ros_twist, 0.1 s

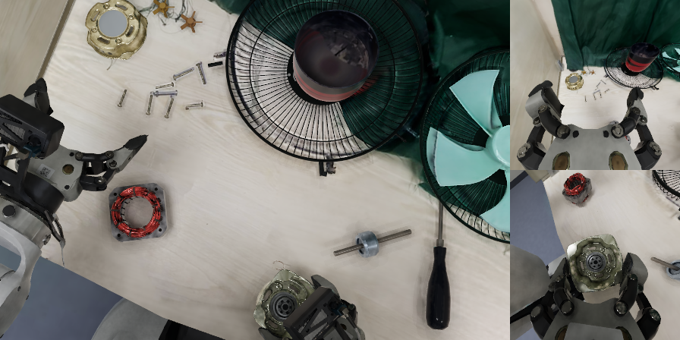R 201 -55 63, 31 78 -54, 85 -48 -21, 94. L 354 242 214, 95 -14 -27, -15 -99 -2, 120. Camera 236 4 926, 15 5 -99, 32 -95 0

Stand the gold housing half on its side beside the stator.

right_twist: {linear: {x: -0.015, y: 0.050, z: 0.050}, angular: {x: 0.97, y: 0.43, z: -0.06}}
right_gripper: {position: 0.054}
left_twist: {linear: {x: 0.000, y: 0.000, z: 0.000}, angular: {x: 0.00, y: 0.00, z: 0.00}}
left_gripper: {position: 0.120}
